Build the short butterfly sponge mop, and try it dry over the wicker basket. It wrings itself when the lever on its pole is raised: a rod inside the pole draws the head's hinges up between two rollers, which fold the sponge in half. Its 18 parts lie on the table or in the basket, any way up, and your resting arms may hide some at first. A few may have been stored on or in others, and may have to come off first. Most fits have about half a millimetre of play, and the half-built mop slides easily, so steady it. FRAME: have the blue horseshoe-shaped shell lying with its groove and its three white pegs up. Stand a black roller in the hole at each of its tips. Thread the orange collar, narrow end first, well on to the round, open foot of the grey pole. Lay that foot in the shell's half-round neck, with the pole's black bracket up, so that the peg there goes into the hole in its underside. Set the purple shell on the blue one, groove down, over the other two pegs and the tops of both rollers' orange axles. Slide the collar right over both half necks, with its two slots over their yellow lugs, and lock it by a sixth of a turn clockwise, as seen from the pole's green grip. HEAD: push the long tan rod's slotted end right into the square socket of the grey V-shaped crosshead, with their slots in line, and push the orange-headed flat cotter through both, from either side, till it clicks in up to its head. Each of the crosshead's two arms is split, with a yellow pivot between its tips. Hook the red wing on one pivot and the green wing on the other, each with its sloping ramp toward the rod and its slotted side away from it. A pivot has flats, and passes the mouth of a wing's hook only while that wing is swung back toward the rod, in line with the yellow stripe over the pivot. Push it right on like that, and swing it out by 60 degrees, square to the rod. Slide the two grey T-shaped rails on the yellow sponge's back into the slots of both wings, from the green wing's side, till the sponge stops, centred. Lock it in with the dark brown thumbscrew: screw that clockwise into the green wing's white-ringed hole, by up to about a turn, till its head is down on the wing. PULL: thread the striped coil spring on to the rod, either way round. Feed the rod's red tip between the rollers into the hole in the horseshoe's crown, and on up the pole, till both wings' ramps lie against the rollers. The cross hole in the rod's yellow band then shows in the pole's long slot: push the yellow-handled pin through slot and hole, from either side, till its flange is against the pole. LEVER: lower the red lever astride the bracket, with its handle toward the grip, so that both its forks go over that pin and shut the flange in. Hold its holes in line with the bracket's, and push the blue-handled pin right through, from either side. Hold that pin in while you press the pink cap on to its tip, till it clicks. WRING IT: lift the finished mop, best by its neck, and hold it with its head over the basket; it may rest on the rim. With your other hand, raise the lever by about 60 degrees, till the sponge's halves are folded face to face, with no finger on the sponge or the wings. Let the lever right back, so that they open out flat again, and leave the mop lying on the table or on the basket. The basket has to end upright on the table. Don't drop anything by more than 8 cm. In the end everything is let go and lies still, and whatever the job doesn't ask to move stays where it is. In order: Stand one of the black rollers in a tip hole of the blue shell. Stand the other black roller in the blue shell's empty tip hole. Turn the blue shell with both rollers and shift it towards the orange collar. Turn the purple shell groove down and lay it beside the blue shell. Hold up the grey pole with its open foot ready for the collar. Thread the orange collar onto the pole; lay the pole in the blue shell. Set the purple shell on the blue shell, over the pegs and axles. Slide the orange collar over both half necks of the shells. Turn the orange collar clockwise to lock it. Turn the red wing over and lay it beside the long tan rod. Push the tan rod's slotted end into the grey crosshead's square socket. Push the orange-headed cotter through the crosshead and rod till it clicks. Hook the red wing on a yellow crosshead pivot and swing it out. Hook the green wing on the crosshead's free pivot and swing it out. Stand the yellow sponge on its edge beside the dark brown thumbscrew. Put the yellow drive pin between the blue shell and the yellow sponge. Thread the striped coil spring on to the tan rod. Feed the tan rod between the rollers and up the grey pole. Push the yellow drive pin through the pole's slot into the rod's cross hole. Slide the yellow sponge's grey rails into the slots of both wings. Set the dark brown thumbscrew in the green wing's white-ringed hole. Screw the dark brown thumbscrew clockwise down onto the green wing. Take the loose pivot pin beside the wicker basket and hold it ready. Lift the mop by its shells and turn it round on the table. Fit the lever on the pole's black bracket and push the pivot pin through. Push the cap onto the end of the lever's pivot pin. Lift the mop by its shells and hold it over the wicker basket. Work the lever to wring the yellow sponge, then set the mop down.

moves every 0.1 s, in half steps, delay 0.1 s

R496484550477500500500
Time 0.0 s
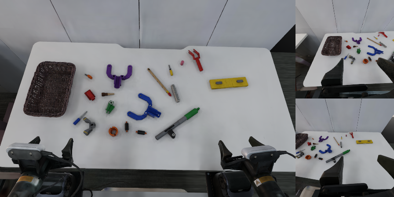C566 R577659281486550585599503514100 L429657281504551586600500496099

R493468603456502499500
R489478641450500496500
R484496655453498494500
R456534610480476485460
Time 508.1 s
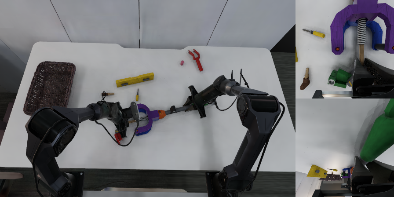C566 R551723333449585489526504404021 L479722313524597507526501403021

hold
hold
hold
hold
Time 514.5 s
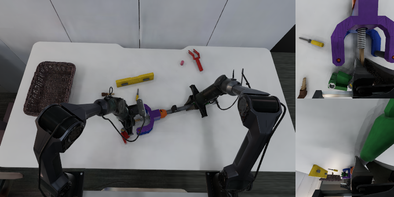C566 R553722334449586491527505404021 L486723314526597500526493404020

R495502495 L511498503517498502500
R495502495 L512500505528498503500
R495500495 L511498510516500500500
R495500495 L509498512499500494500
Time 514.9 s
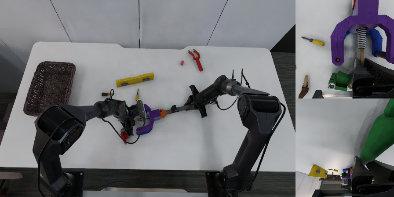C566 R553723334449586491527505404021 L486723314524597506527499404020

R495500495 L509494510490502492500
R495500495 L509490510488500493500
R497500495 L508490508506500499500
R497500495 L512488505523500502500
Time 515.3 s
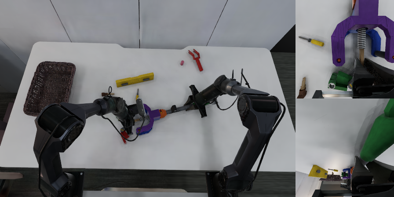C566 R553723334449586491526505404021 L486723315526597500526493404020

R497500495 L512492505519498501500
R497500497 L512496507507500496500
R499500496 L512494507
R497500497 L512494505
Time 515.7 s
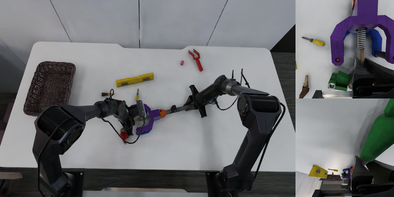C566 R552723334449586491526505404021 L486723315525597504526498404020

R499500496 L512494507
L512496507
L512496507
L512494507
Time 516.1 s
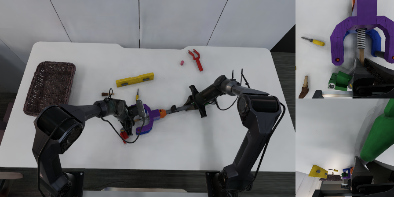C566 R552723334449586491526505404021 L486723314525597504526497403020

L512496505
L510496506
L510496506
L510496506
L508496506
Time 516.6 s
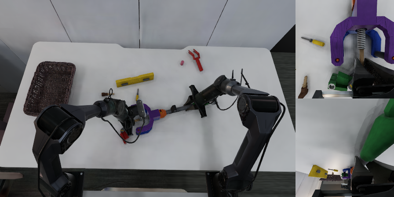C566 R552723334449586491526505404021 L486723314525597504526497404020

L506496507
L499498502500498500508
R512496507 L481508488495500505500
R514496507 L481508488493500506507
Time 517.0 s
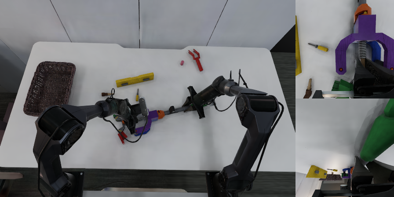C566 R550723333448585489526503403021 L490721317528596508526500404018

R514496507 L500500500500500500500
R512496507 L500500500
R510496506 L500500500500500500507
R508496506
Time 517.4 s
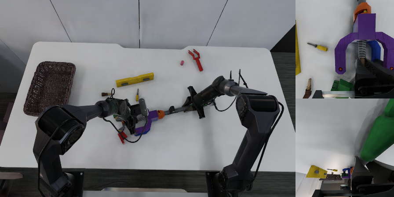C566 R550723333448585489526503403021 L489721317528596508526500403015

R506496507
R506496507 L498500500500500500507
R504496507
R503498505
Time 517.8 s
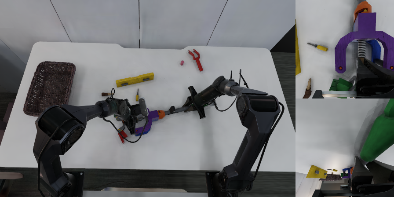C566 R551723333448585489526503403021 L489721317528596508526500404011

R501498504 L498500500500500500507
R501498504
hold
hold
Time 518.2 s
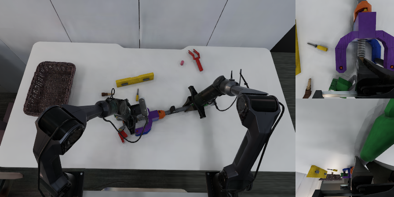C566 R551723333448585489526503403021 L490721316528596508526500404010

L500500500500500500525
L500500500500500500525
L500500500500500500513
hold
